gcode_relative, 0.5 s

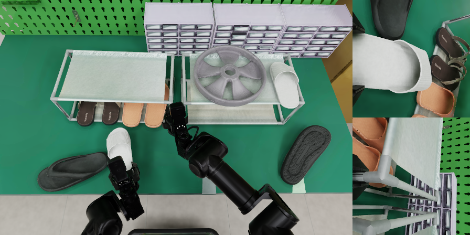R 626 25 140, 90 24 -37, 26 -96 1, 12. L 386 205 74, 66 34 -67, 45 -89 -1, 74. Camera 153 1 969, 46 0 -89, 2 -100 1

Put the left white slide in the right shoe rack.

T1 G91 G1 X0.0 Y0.0 Z0.0 A0.0 B0.0 C0.0 S0.0
T2 G91 G1 X-5.6 Y-65.9 Z-52.0 A0.1 B0.2 C2.0 S33.3
